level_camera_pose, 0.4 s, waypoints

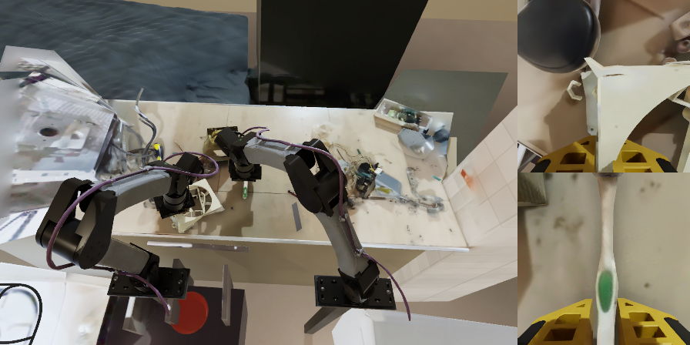R -34 864 549, 1 96 27, 100 0 -2, 12. L -251 839 413, -26 95 15, 89 17 43, 5. Camera 877, 1 84 55, 100 -1 0
R492716387501596527600500498012 L437710353474595515589517543005

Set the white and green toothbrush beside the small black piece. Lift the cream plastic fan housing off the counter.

R492702386502597526600498499008 L437696353474595516589517543001
